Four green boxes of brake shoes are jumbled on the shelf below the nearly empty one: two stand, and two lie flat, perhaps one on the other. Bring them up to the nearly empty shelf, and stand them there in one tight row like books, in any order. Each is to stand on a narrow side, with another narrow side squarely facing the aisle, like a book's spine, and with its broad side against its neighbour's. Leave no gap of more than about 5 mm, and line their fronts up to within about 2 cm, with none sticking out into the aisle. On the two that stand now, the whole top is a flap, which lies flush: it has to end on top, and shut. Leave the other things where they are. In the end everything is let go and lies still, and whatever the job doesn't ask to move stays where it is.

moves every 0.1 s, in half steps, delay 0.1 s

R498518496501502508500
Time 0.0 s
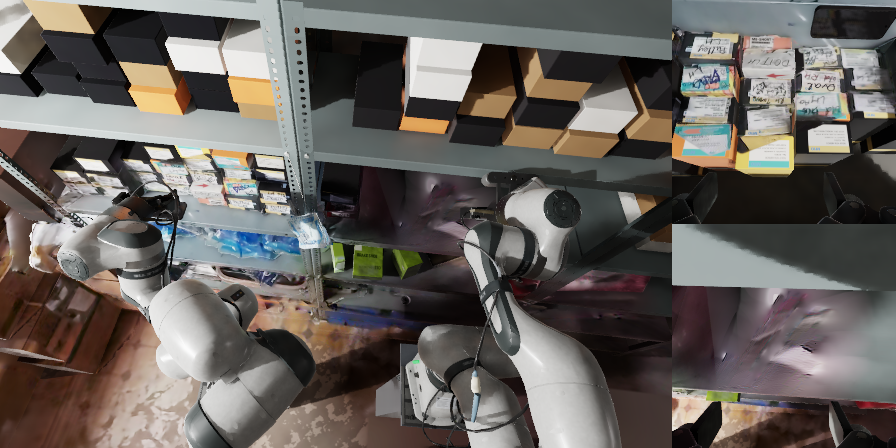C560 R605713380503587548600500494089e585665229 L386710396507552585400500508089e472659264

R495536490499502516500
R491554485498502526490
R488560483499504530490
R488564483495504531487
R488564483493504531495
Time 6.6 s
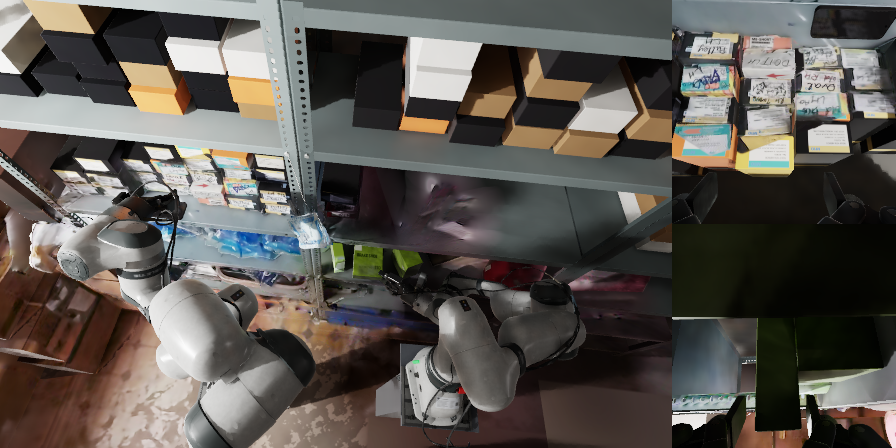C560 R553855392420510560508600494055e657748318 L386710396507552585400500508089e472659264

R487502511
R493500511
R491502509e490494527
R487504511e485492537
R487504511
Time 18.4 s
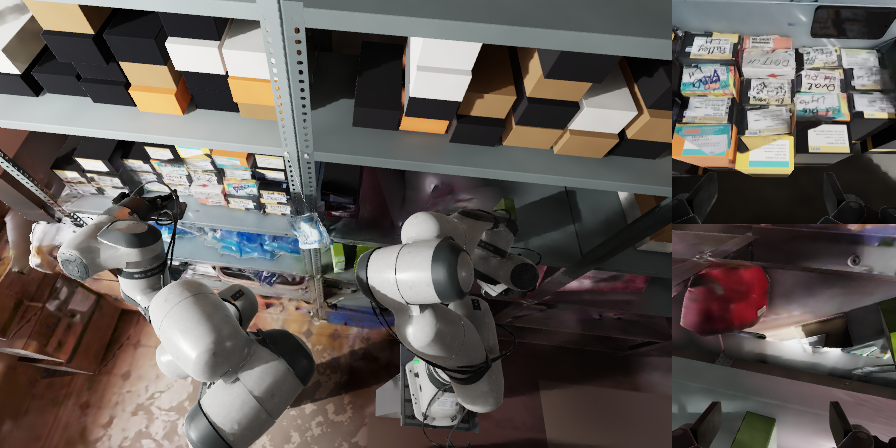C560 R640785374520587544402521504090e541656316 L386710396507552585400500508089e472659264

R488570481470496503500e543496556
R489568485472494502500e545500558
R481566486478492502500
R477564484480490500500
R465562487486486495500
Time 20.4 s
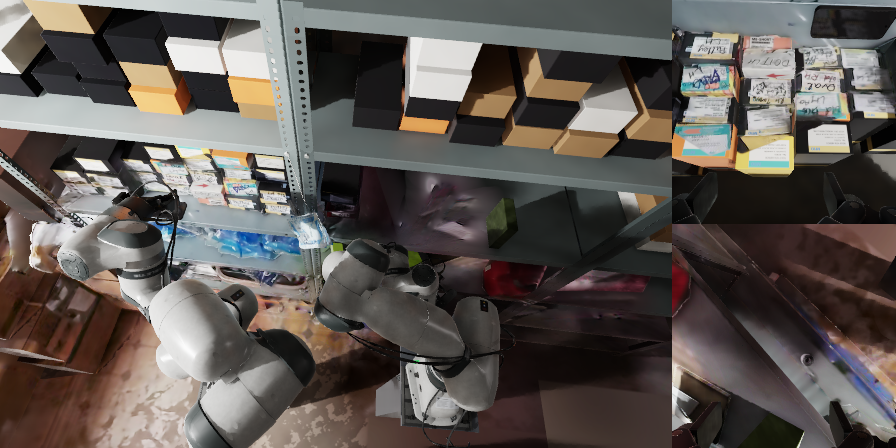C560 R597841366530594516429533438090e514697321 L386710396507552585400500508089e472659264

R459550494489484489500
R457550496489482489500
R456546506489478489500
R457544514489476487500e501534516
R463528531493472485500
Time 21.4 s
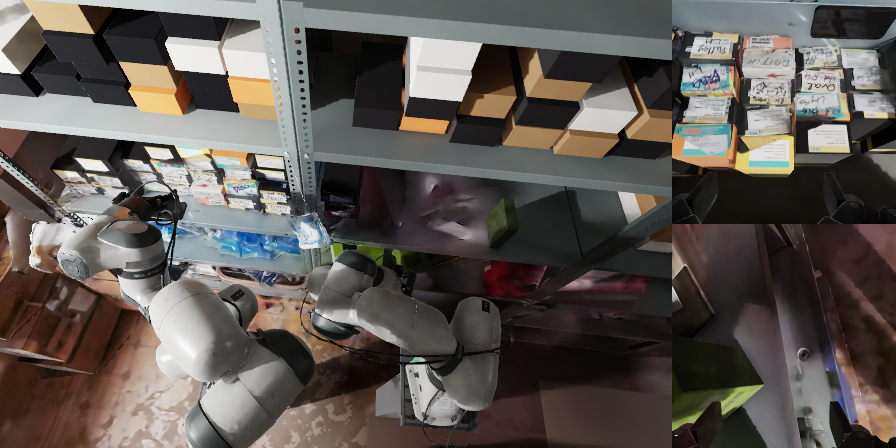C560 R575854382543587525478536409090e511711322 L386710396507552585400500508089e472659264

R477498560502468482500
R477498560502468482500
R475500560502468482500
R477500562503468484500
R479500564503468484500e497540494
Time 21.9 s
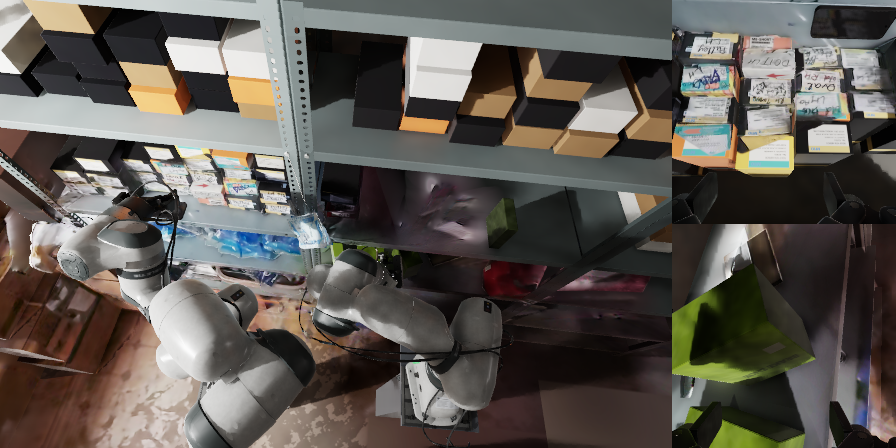C560 R567852399546579540512539409090e512717324 L386710396507552585400500508089e472659264

R477500558504468482500
R473498559506468481500
R473500563504468482500
R477498564505468484500
R475498562507470483500e490562453
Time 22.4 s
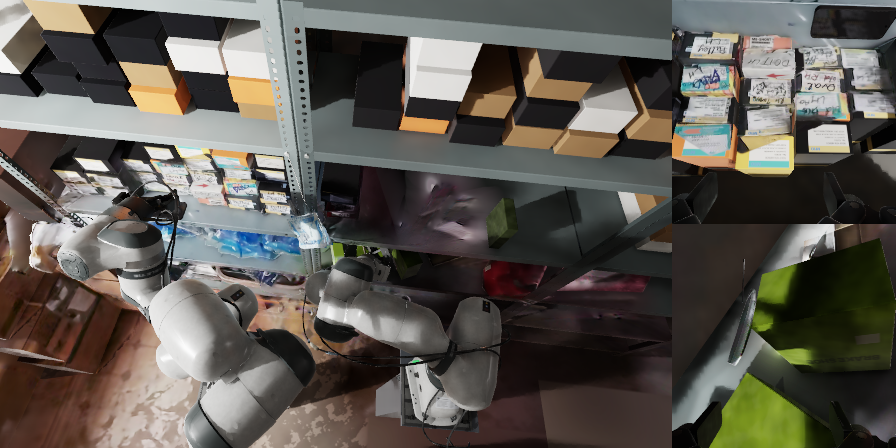C560 R558851415543571556545537419090e511727321 L386710396507552585400500508089e472659264

R475498560509470483500
R471500559509470483500
R474498567507470483500
R483496562507472483500
R490500541505482492500
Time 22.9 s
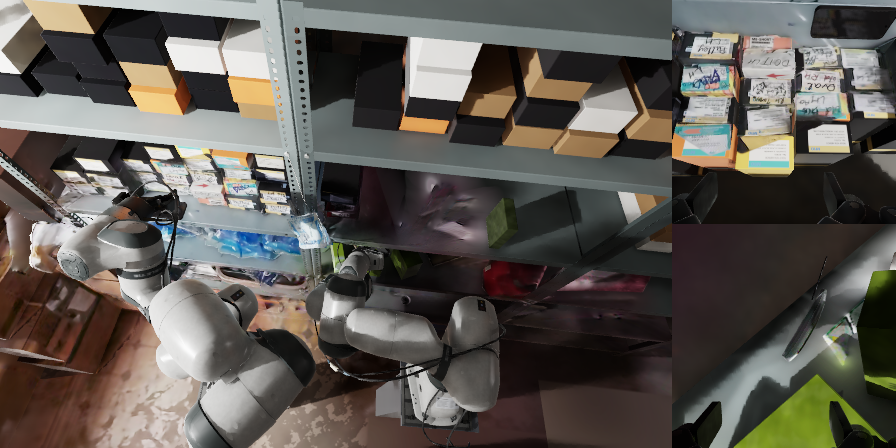C560 R550850431535560572571533438090e511738316 L386710396507552585400500508089e472659264

R490502529505486494500
R490500525503486492500e505528494
R488502529505486492500e505534490
R494502523503490494500
R497502514504494496500
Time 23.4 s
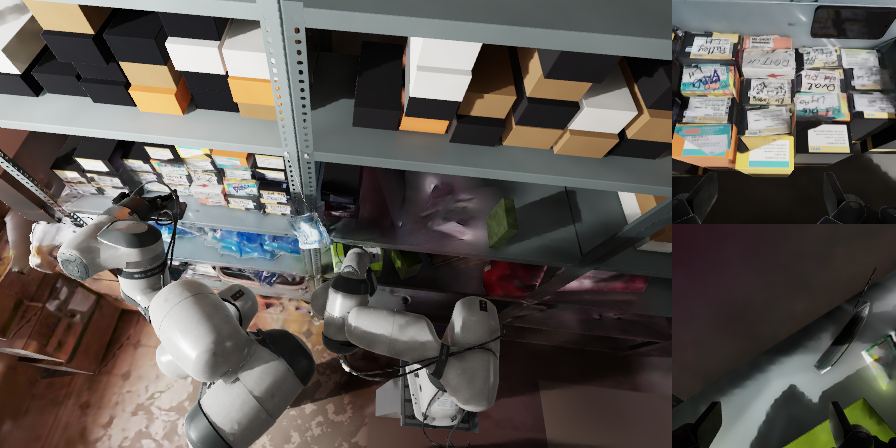C560 R546850438529555578580531448090e514742319 L386710396507552585400500508089e472659264

R499498514502496496500
R501500514502494496500
R499502512502494496500
R499502514502494496500e506516499
R499502514502494496500
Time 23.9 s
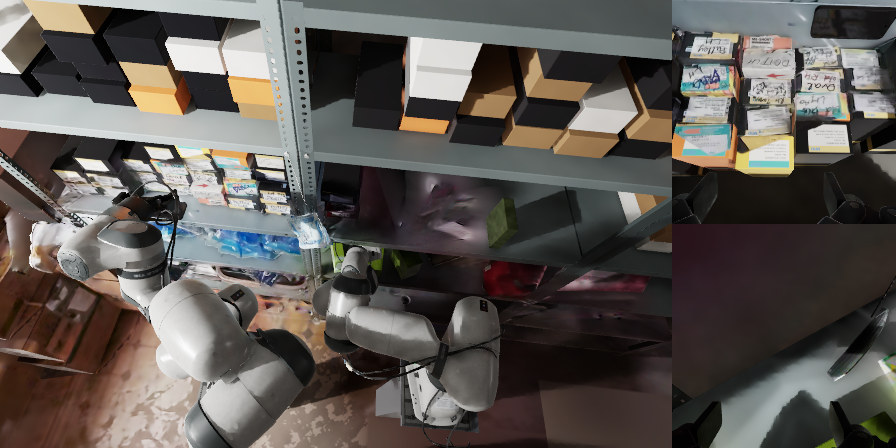C560 R545849442527554580583529453090e515745320 L386710396507552585400500508089e472659264

R501502508502496496500
R504502504
R504502502
R504502500
R508500499
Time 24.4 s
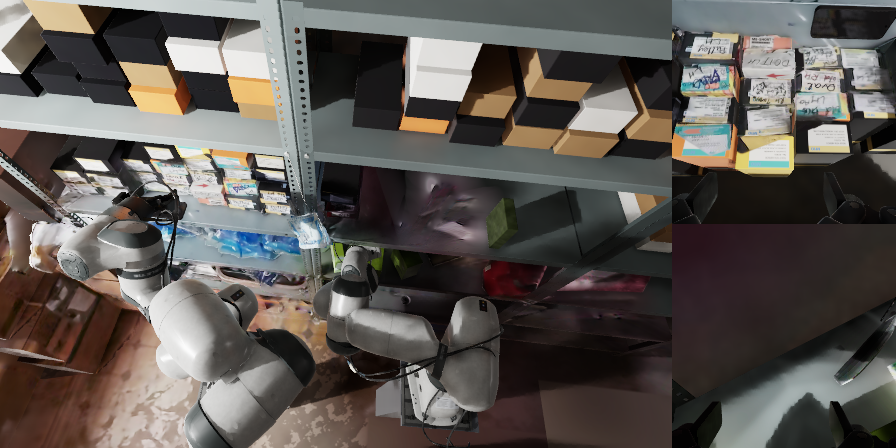C560 R544849443526553581585528455090e515747319 L386710396507552585400500508089e472659264

R508500499
R506500499
hold
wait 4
R499510506496496502500
R497522514492492503500
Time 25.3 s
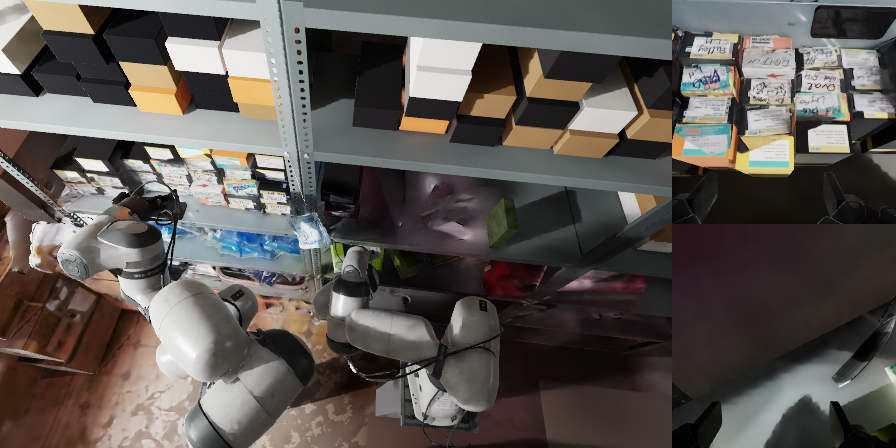C560 R544850443526553581585528455090e517746322 L386710396507552585400500508089e472659264

R498532524488488505500
R498534528488488505500
R492532519492492505500e524502540
R493528511
R492524503
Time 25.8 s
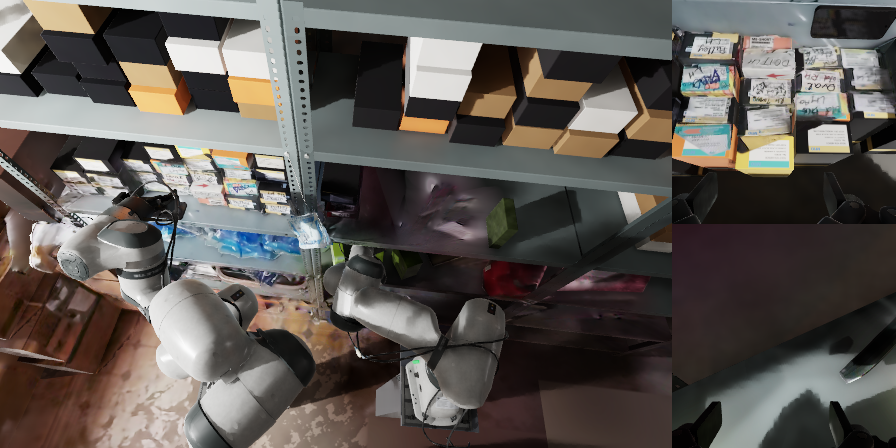C560 R544858448518559578587527459090e522745332 L386710396507552585400500508089e472659264

R496520502
R501508506
R498502502
R498500496
R497500492
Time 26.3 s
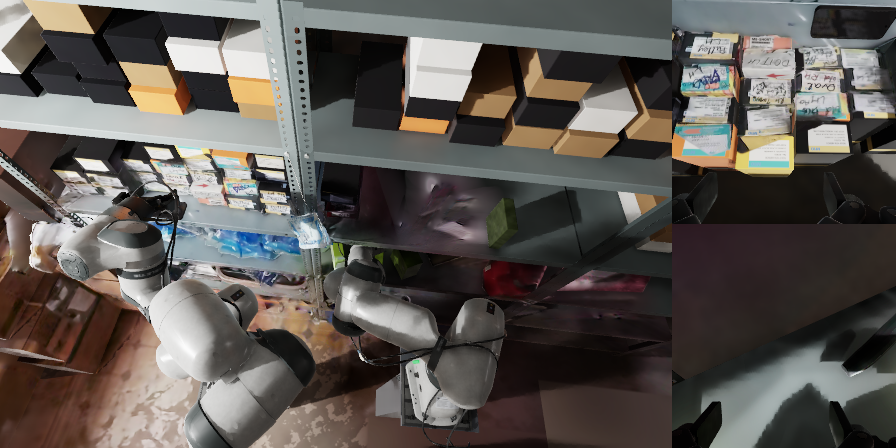C560 R544860448518559578587527459090e522748331 L386710396507552585400500508089e472659264

R497498486
R496498482
R497498468496502500500
R498502456494506503500
R497504442492510503500
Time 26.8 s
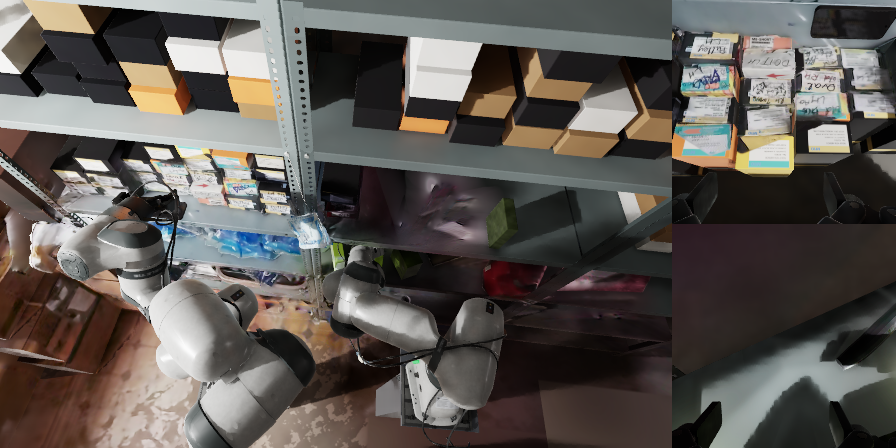C560 R544860443519561577587526458089e520747328 L386710396507552585400500508089e472659264

R497504444494510503500e472484460
R497504460494508501500
R499504468496506500500
R500504472
R497504470496502502500
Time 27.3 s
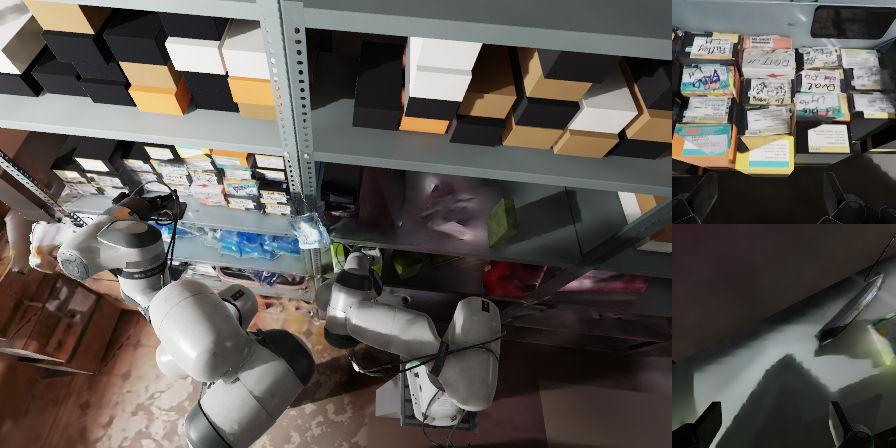C560 R543860433523563574584526452089e515743322 L386710396507552585400500508089e472659264

R497504470496502502500
R496504476e493492489
R496504482e493500485
R496504480
R496504480
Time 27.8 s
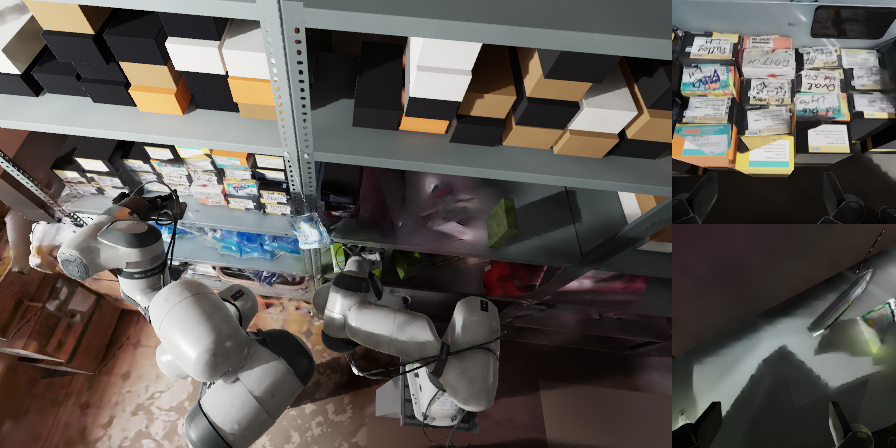C560 R543860428524563574583526451089e514741319 L386710396507552585400500508089e472659264

R496504482
R497504486
R497504490
R498504496
R498504496
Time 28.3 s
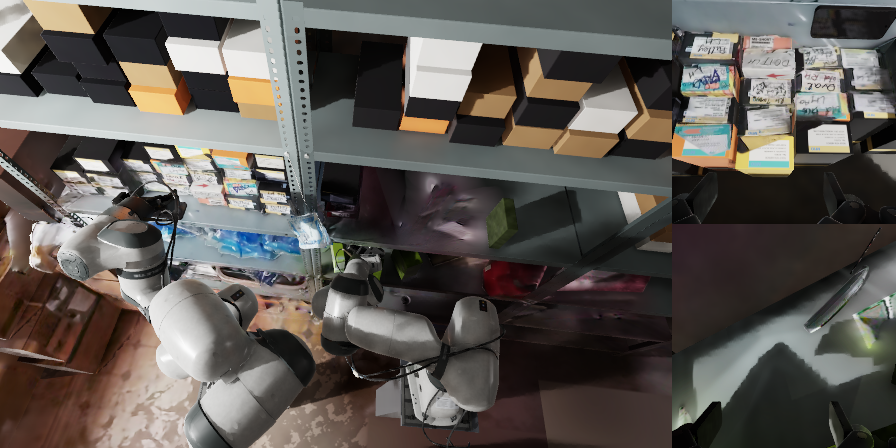C560 R543860427524564573583526451089e513741318 L386710396507552585400500508089e472659264

R498504496
R498504496
R500504498
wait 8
R500492502
R500480504
R500470496496498498500
R499464490492496497500e493440515
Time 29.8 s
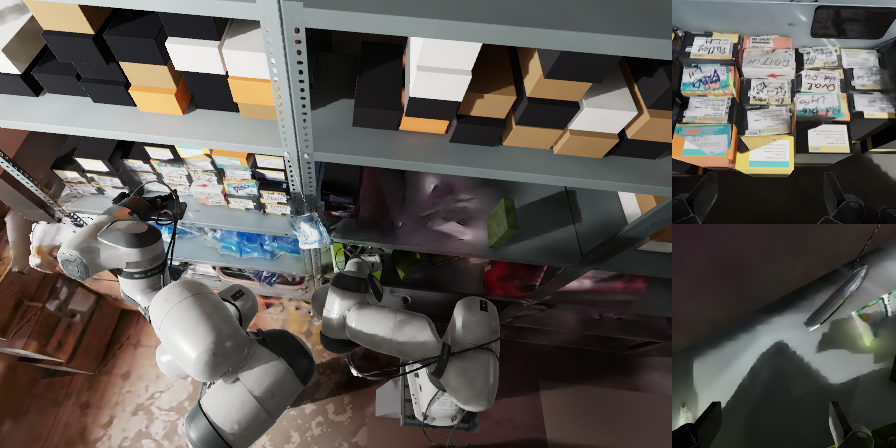C560 R542858426523565572583525450089e513735320 L386710396507552585400500508089e472659264

R495474468482492498500
R494484452474490498500
R493494438470488501493
R495496438470486501493
R494502434468484501492
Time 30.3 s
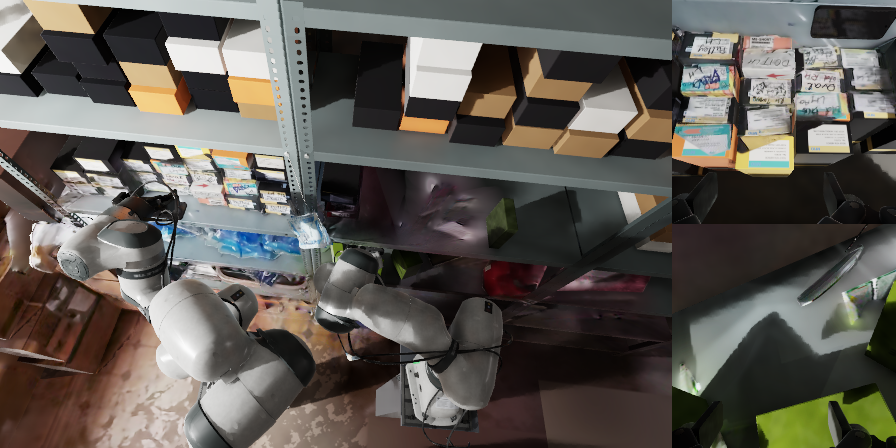C560 R539856412518580557588513454082e515716329 L386710396507552585400500508089e472659264

R494500434468484501500
R494500436468484501494e535432537
R494500434470484501500e539440535
R496502432470484503494
R493502438472486502500
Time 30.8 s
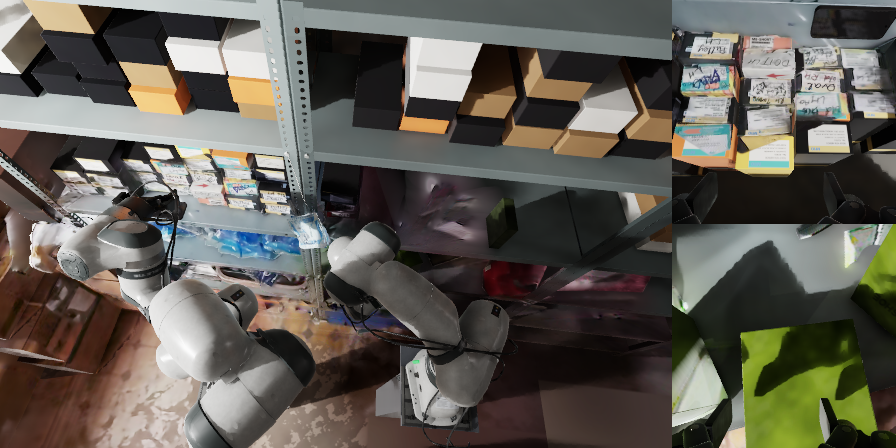C560 R536857394510594534594502466076e524700339 L386710396507552585400500508089e472659264

R501500466480492502500
R504502472486492501500
R499504468486490501500
R501502466484492501500
R504496480488494501500
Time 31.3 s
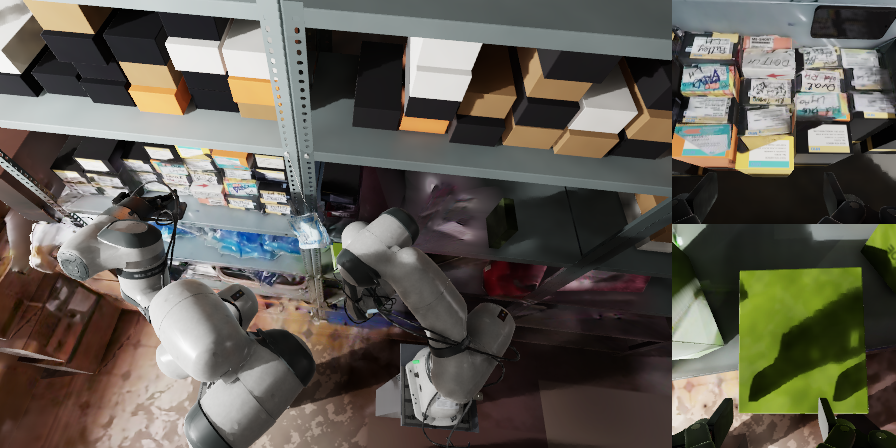C560 R534858384506598518597499474074e532694346 L386710396507552585400500508089e472659264

R505498488492496501500
R505502486494498501500
R503502488494498501500
R505500488494496501500
R507500489494496501500
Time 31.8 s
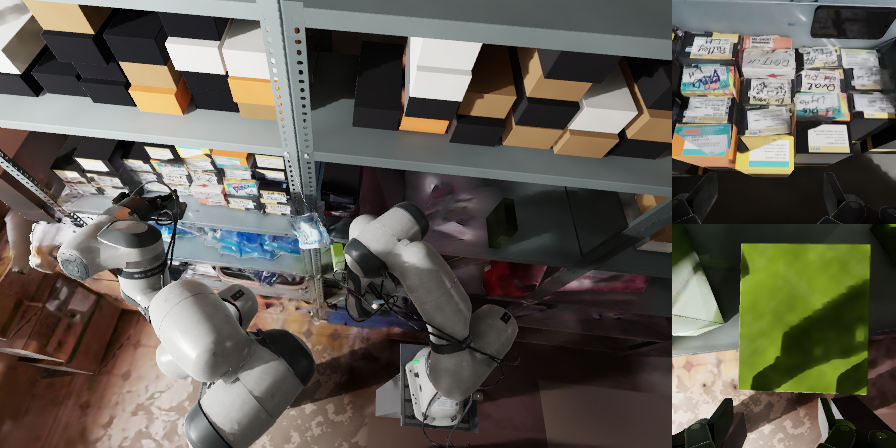C560 R533858380504599512597499478074e536691349 L386710396507552585400500508089e472659264

R507500487494498501500
R505500490496498500500
R506498495
R508500499
R508500503
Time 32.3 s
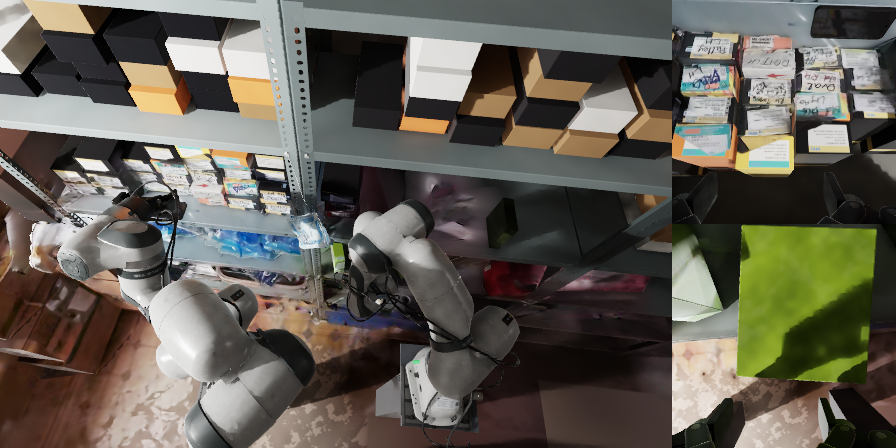C560 R533858378503600509598499479074e539690350 L386710396507552585400500508089e472659264

R508500503
R508500503
R508500503
R506500501
hold
hold
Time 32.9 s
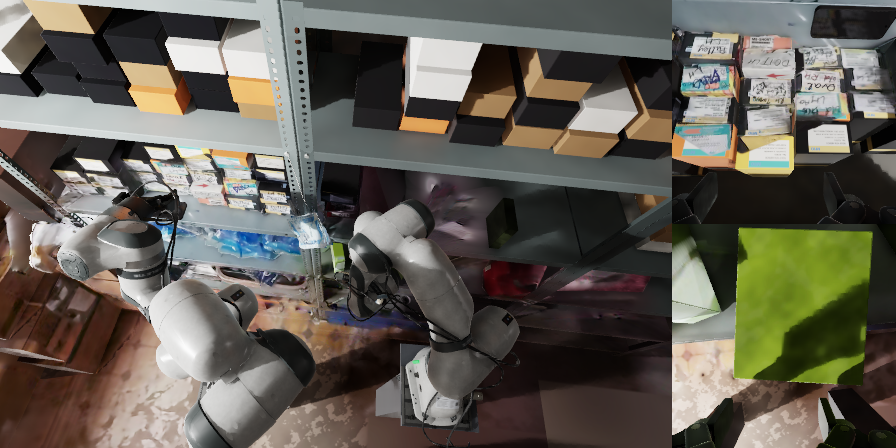C560 R534858378503600509598499479074e539690350 L386710396507552585400500508089e472659264

R500502498e500500500
R497504492496500500500e502500502
R492506481494500501500e504500504
R491510471490498499500e506500505
R489510465488498499500e506500505
R486512453486498499500e506502505
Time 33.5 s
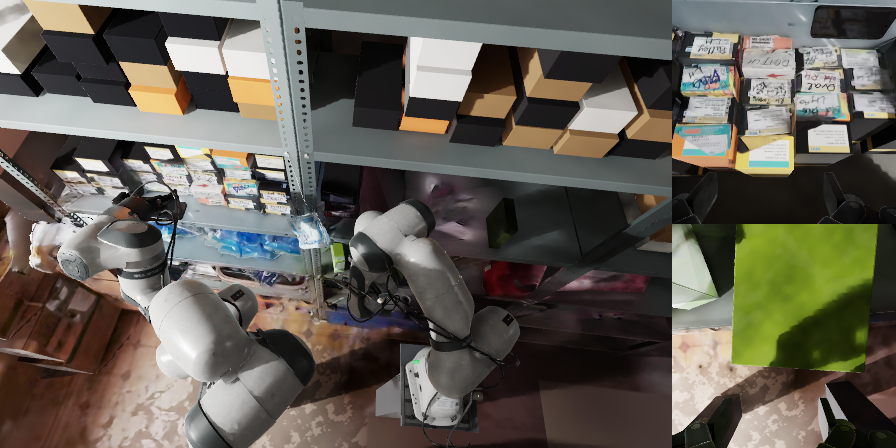C560 R532860372504600503598497481074e540690351 L386710396507552585400500508089e472659264

R488512451484496497500e509502507
R491512443482494496500e511502509
R491510439482496496500e513504511
R497508438483494493500e515504513
R505508437483492491500e517504515
